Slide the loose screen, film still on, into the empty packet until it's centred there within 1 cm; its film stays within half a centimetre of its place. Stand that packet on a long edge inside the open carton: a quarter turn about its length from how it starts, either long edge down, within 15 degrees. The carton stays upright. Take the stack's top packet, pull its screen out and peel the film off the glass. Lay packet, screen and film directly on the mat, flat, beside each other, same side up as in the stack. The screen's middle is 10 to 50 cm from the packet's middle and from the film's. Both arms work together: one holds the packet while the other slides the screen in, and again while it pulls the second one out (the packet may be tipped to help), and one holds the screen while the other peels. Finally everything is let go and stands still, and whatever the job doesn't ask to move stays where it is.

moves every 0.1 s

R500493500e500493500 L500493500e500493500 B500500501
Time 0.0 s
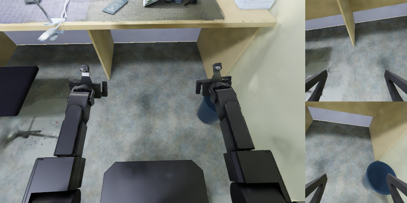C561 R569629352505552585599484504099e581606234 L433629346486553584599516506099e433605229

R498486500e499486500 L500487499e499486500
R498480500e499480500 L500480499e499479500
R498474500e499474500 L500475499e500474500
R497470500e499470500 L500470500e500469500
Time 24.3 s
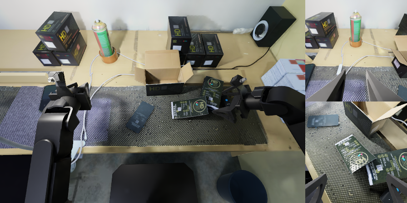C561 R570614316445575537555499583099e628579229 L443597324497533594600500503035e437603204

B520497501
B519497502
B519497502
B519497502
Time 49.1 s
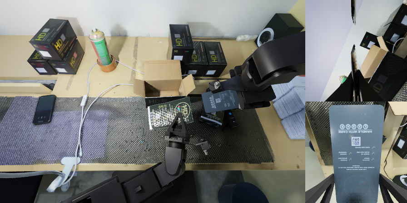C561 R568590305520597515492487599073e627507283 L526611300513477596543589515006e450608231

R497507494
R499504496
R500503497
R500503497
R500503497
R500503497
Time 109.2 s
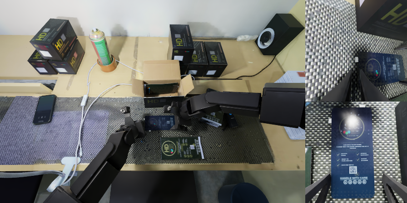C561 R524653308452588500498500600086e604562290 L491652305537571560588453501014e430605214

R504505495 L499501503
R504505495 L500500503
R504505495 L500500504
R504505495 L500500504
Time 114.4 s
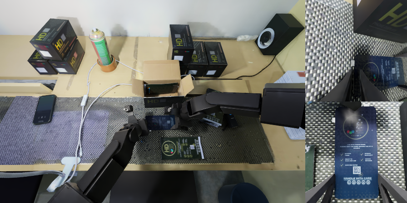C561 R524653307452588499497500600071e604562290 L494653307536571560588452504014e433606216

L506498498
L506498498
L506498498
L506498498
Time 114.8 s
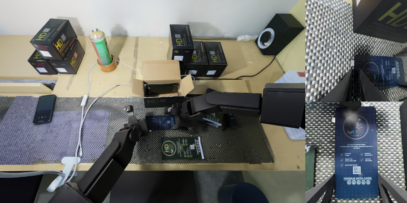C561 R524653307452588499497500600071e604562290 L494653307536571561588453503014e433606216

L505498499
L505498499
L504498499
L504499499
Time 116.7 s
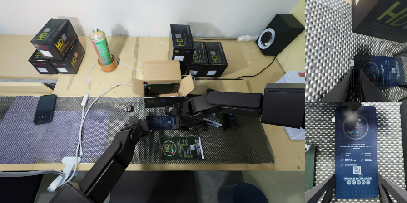C561 R525653307453588499497500600071e604561290 L495653307536571561588453503014e434606217

R496500500 L505499499
R496500500 L504499498
R496500500 L504499499
R495500500 L504499498
R495500500 L504499498
R495500500 L504499498
R495500500 L504499498
R495500500 L504499499
R495500500 L504499499
R495500500 L504499498
R495500500 L504499498
R495500500 L504499499
R495500500 L504499498
R495500500 L504500498
R495500500 L505499498
R495500500 L505500498
R495499500 L506499499
R495500500 L506499499
R495500500 L506499498
R495500500 L505500498
R494500500 L505499498
R494500500 L505500498
R495500500 L505500498
R495500500 L505499498
R495500500 L505499498
R495500500 L505499498
R494500500 L505499498
R494500500 L505500498
R495500500 L505499498
R495500500 L505499498
R495500500 L504498498
R495500500 L502497498
R494500500 L502496498
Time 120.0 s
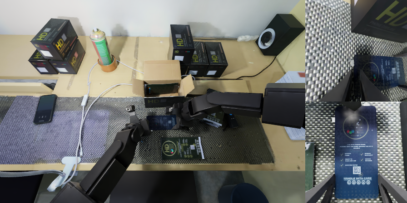C561 R526653307453588499497500600071e605561290 L495653307535571561589454503014e435606217

R494500500 L502495499
R495500500 L501493499
R495500500 L501491499
R494500500 L501491500
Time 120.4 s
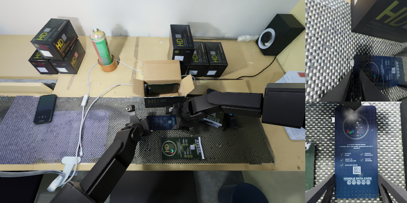C561 R526653307453588498497500600071e605561290 L495652307535572560588454504014e435606217

R494500500 L501492500
R495500500 L501493500
R495500500 L501493500
R494500500 L501493500
R494500500 L501493500
R494500500 L501493500
R495500500 L501493500
R494500500 L501493500
R494500500 L501493500
R494500500 L501493500
R495500500 L501493500
R494500500 L501493500
R496500500 L501492500
R498500500 L501491500
R497500500 L501491500
R497500500 L501492500
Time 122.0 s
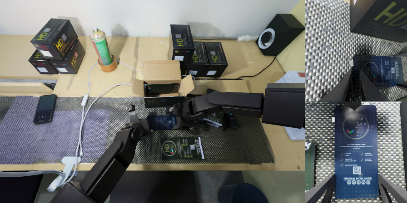C561 R526653307453588498497500600071e605561290 L495652307536572560588453503014e435606217

R496500500 L501492500
R496500500 L501493500
R496500500 L501493500
R496500500 L501493500
R497500500 L501493500
R496500500 L501493500
R496500500 L501493500
R496500500 L501493500
R496500500 L501493500
R496500500 L501493500
R496500500 L501493500
R496500500 L501492500
R496500500 L501490500
R496500500 L501491500
R496500500 L501491500
R496500500 L501492500
R496500500 L501492500
R496500500 L501492500
R496500500 L501492500
R496500500 L501492500
R496500500 L501492500
R496500500 L501492500
R496500500 L501492500
R496500500 L501492500
R496500500 L501492500
R496500500 L501492500
R496500500 L501490500
R496500500 L501489500
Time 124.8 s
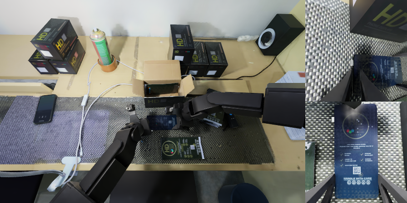C561 R526653307453588498497500600071e605561290 L495651306535572559589454504014e435606217

R496500500 L501489500
R496500500 L501490500
R496501500 L501491500
R496501500 L501491500
R496501500 L501491500
R496501500 L501492500
R496501500 L501492500
R496501500 L501492500
R496501500 L501492500
R496501500 L501492500
R496501500 L501492500
R496501500 L501492500
R496501500 L501492500
R496501500 L501490500
R496501500 L501488500
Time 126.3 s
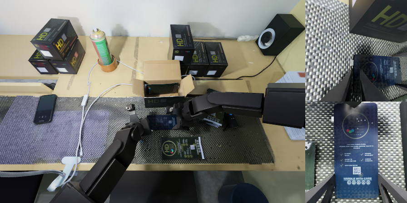C561 R526653307453588498497500600071e605561290 L496650306535572559589454504014e435606217

R496501500 L501489500
R496501500 L501490501
R496501500 L501490500
R496501500 L501490501
R496501500 L501491501
R496501500 L501491501
R496501500 L501491501
R496501500 L501491501
R496501500 L501491500
R496501500 L501491500
R496501500 L501491500
R496501500 L501491500
R496501500 L501491500
R496503500 L501490500
R496505500 L501490501
R497505500 L501490500
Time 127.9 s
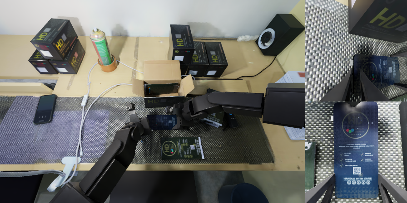C561 R526653307452588498497500600071e605561290 L496650306535572559589454504014e435606217

R498505500 L501490501
R498505500 L501491500
R498505500 L501491500
R498505500 L501491500
R498505500 L501491500
R498505500 L501491500
R498505500 L501491500
R498505501 L501491500
R498505500 L501492500
R497505500 L500492500
R498505500 L501492500
R498505500 L500492500
R498505500 L500493500
R498505500 L500494500
R498505500 L500494500
R497505500 L500494500
R497505500 L500494500
R498505500 L500494500
R497505500 L500494500
R498505500 L500494500
R498505500 L500494500
R498505500 L500494500
R497505500 L500494500
R498505500 L500494500
R498505500 L500494500
R498505500 L500494500
R498505500 L500494500
R497505500 L500494500
R498505500 L500494500
R498505500 L500494500
R498505500 L500494500
R498505500501500499514 L500494500
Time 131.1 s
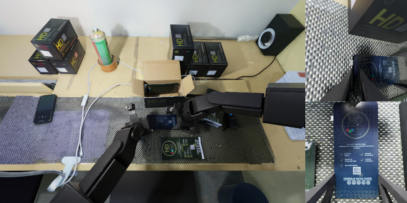C561 R526653307452588498497500600071e605561290 L496649306535572560588454504014e435606217

R498505500 L500494500
R497505500 L500494500
R493501496499498500490 L491500502
R493502495499498500488 L485504502500497502500
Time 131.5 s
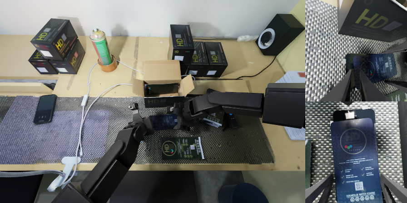C561 R527654308453588499498500600076e605561290 L499647306539570560587451500014e436606217

R494501497500499501493 L488504501499498502500
R494501497 L490503501
R494501497 L492502502
R494502497 L494501502
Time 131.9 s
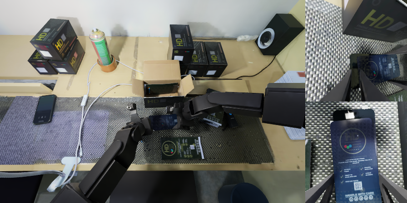C561 R527654308453588499498500600073e605561290 L497648306538571560588452501014e435606216

R495501496 L497500501
R495502496
R495502496
R495501496
R495501496
R495501496
R495501496
R495501496
R495501496
R495501496
R495501496
R495502496
R495501496
R495501496
R495501496
R496500497 L503502500500500500495
R498499498 L505504500500500500495
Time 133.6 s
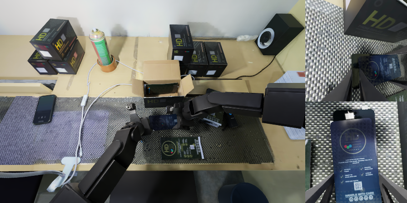C561 R527653308453588499498499600073e605561290 L497648306537571560588452502010e435606216

R499498499 L507507499500500500493
R501497501 L509509498499500500494
R501497501 L510512498499500500495
R499496501 L512511499
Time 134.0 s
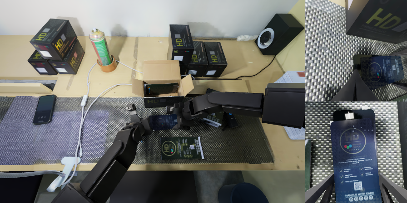C561 R527653308453588499498500600073e605561290 L497650307536571561588453503000e435606216

R499496501 L510510498
R499497501 L508509498
R499496501 L508508499
R499496501 L508508499
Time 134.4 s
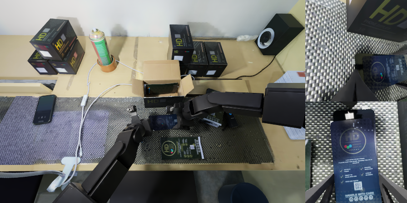C561 R527653308453588499498500600073e605561290 L497652306535571561589454503000e436606216

R499495501500499500504 L508505499
R499494500 L508503500
R499493500500500500506 L509501500
R499492502 L509502500
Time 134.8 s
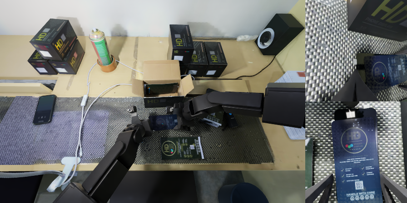C561 R527653307454589498497501600078e605561290 L497653306535571561589454503000e436606216

R498491502501500501507 L508501500
R498490503501500502506 L508501500
R497490502 L506501500
R498492503 L505501499
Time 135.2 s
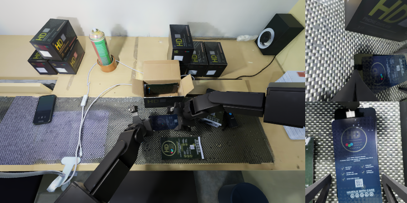C561 R528653307455589498497500600084e606560290 L498653307536571561588453503000e437607217

R497492502 L503501499
R496492502 L502501499
R496492503
R497493503
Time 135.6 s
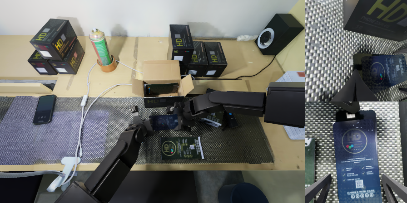C561 R527652307454589498497500600084e606560290 L499653307536571561588453502000e437607217

R498495503
R499497502
R498497501
R499498501
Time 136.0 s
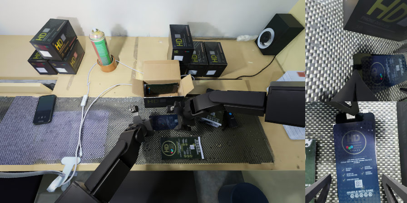C561 R527651307453588498497500600084e606560290 L499653307536571561588453502000e437607217

R499498501
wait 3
R510501502500497497500
R519502503501496495500
R522503507502497495500
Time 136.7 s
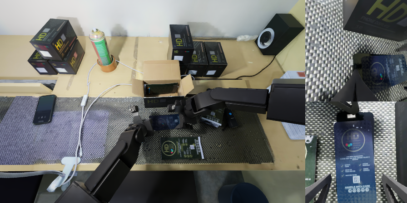C561 R530650309455589498494499600084e607558290 L499653307536571561588453502000e437607217

R523507502500497494500
R519509499499497494500
R516507501500498496500
R515506501501498496500
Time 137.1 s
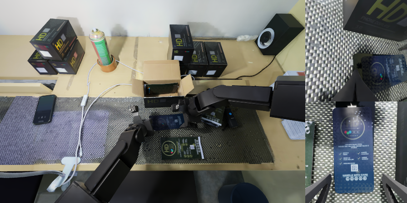C561 R534650310458591497490499600084e608556291 L499653307536571561588453502000e437607217

R514507499500498496500
R512507499500498497500
R511508500500499496500
R511508499499499496500
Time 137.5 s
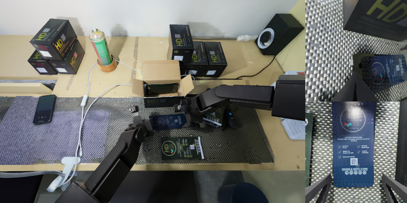C561 R537651310461592496488499599084e608555291 L499653307536571561588453502000e437607217

R508508498
R505508499
R504507499500500499460
R502507498500499499460
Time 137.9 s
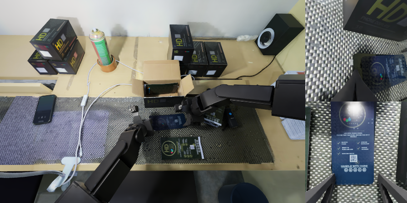C561 R538652311461592496488499599061e608555291 L499653307536571561588453502000e437607217

R503506496500499498460
R503506496499499498460
R502506495499499499465
R502506496499500499480
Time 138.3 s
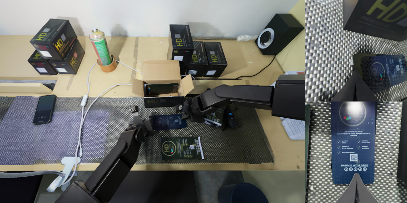C561 R539652310462592496488499599000e608555291 L499653307536571561588453502000e437607217

R501505497
R500503498
R500502498
R499501498
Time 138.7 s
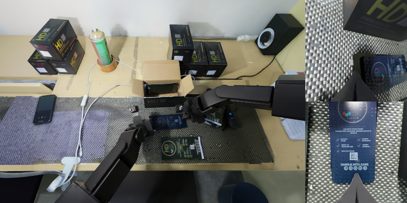C561 R540653311462593496488499599000e608555291 L499653307536571561588453502000e437607217

R499501498
R498501498
R498501498
R499501498
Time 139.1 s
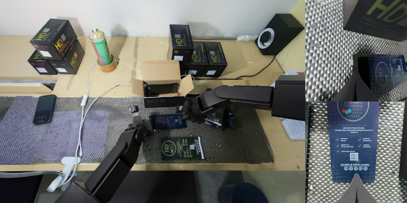C561 R540653310463593496488499599000e608555291 L499653307536571561588453502000e437607217

R499500499
hold
L499497500499500499500
L499493499499500498500
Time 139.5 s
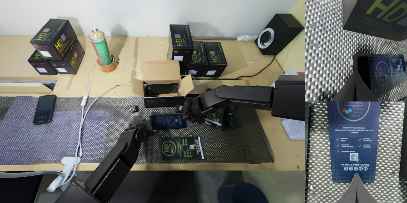C561 R540653310463593496488499599000e608555291 L499653307537571560588452502000e437607217

L498490499499500492514
L498487500498499486509
L492488501498498485515
L490488503498499484508
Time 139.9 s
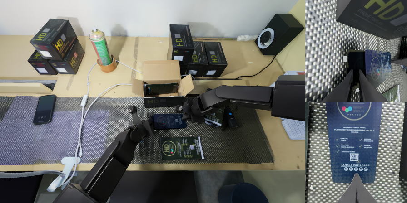C561 R539653310462593496488499599000e608555291 L502651305552565555576435505013e436606215

L492490503498500484508
L493494504498501485500
L494498503497502487500
L495500505498503488500
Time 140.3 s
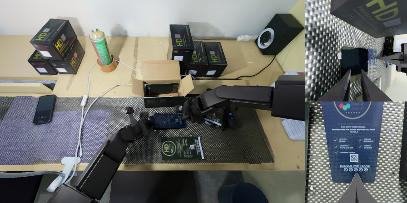C561 R539653310462593496488499599000e608555291 L504650303569553550558419506017e434606214

L497499507500502493500
L497499509
L502495508
L505494507
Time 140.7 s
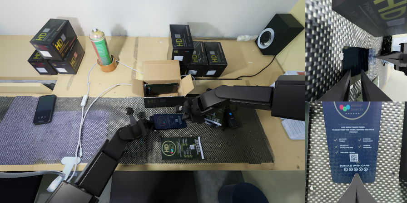C561 R539653310462593496488499599000e608555291 L504651304571551548555417507017e434606215

L504493507
L507492507
L508492507
L509492507
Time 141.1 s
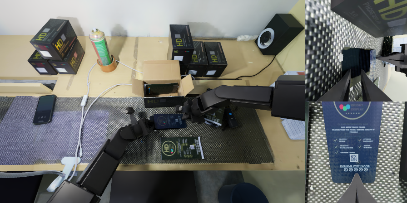C561 R539653310462593496488499599000e608555291 L505652305571551548556417507017e435606216

L507491506503500499493
L505491505503500499493
L503492504502500499491
L500492504
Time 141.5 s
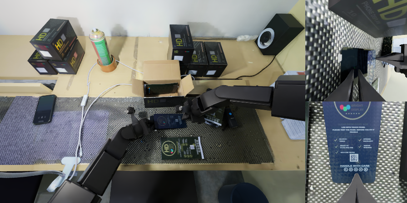C561 R539653310462593496488499599000e608555291 L506652305571551549555417507005e435606216

L499492504502500500492
L499492505
L499492505503500500500
L499492505503500500500
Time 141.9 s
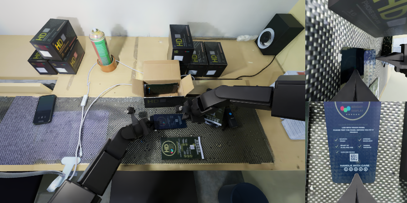C561 R539653310462593496488499599000e608555291 L506652305571551548555417507000e435606216

L498492505
L499492505
L498493504
L499493504
L499495503
L499498502
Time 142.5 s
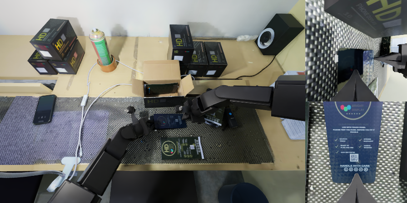C561 R539653310462593496488499599000e608555291 L506650305571550549555417506000e435606216

L499498502
L499499502
L499499502
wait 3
L497502500
L494504500
L491505499
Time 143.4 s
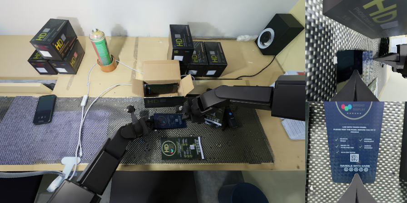C561 R539653310462593496488499599000e608555291 L505649306571550549555417504000e435606216

L489507499
L488508498
L487508497
L486508496
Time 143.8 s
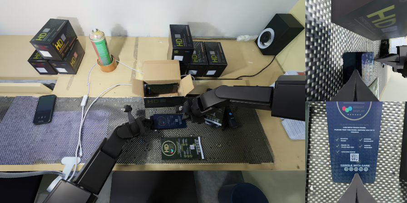C561 R539653310462593496488499599000e608555291 L502649306571549550555417503000e433605216

L487508495
L491508494
L496504495498500500514
L499502494498500499514
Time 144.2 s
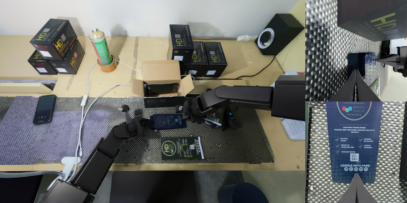C561 R539653310462593496488499599000e608555291 L499650307571549550556417503006e431605216

L501499495498500499526
L502497495498499500516
L502497496499499499509
L503499494
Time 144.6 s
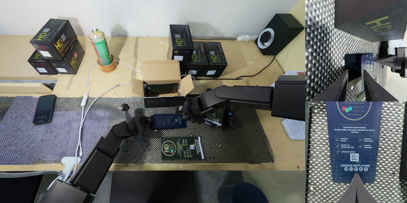C561 R539653310462593496488499599000e608555291 L500648307571549550556417503026e431605216

L502504493
L502504493
L501504493
L501504493
L501503495
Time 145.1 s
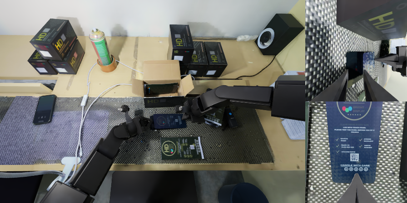C561 R539653310462593496488499599000e608555291 L499649306571550550556417504026e431605215

L501501498
hold
hold
L501499499500500497500
L501497499500500494500
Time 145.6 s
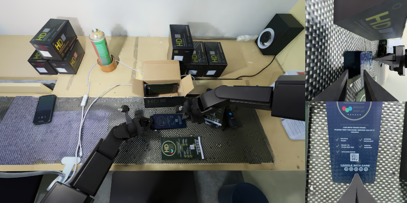C561 R539653310462593496488499599000e608555291 L500647306573547550553415504026e431605215

L500499499499500494500
L501501499499500494500
L505503499499500496500
L509503499499500497500
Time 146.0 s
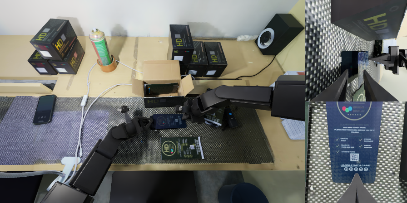C561 R539653310462593496488499599000e608555291 L501647306576542550547412504026e432605214

L513501500500500497500
L514501501
L511502500
L511501500499501498500
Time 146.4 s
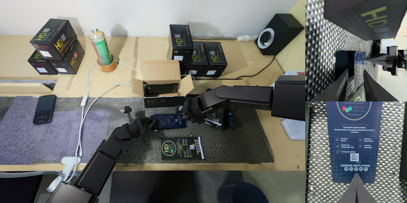C561 R539653310462593496488499599000e608555291 L504647306576540551544411504026e434606214

L511501500
L512501501
L511500502
L506499502501501499488
